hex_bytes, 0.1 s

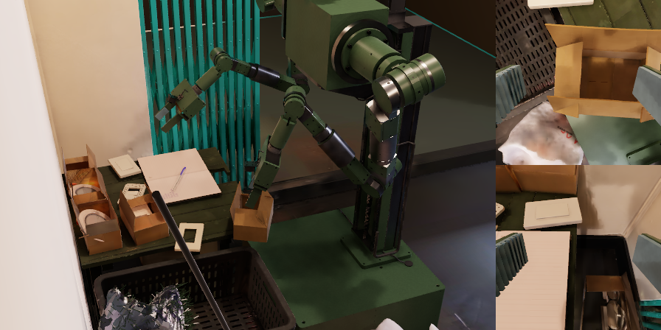R -284 1001 1933, -74 62 -26, -34 -1 94, 86. L 13 992 1487, -37 93 1, 10 3 99, 86. Base. Camera 1128, 0 52 86, 100 0 0

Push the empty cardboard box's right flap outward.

8008008008008008000067D98897FE7EB783826000800800800
